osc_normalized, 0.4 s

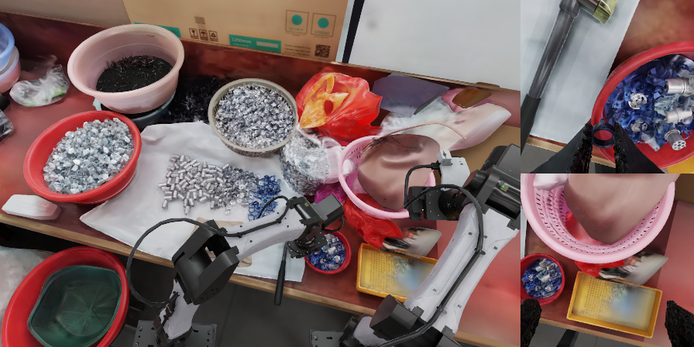R 261 -357 323, 45 0 -89, 2 -100 1, 94. L 236 -114 74, 5 -15 -99, 36 -92 15, 19. Camera -83 5 947, 55 2 -84, 5 -100 0

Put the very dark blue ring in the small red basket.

[0.000, 0.000, 0.000, 0.000, 0.000, 0.000, -1.00, -0.037, -0.088, -0.047, 0.013, 0.015, -0.002, 0.87]
